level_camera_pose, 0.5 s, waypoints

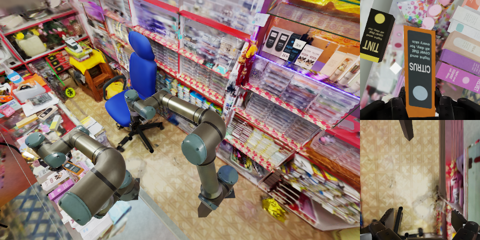R -237 1003 681, 4 100 -3, -69 0 -73, 87. L -662 1037 423, 0 100 0, -38 0 -92, 43. Camera 1201, 2 80 60, 100 -3 0
R441751420504600497431500427087 L335759356500600500462500408043

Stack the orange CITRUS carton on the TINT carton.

R441751420504600497431500427088 L349759360500600501433500426043
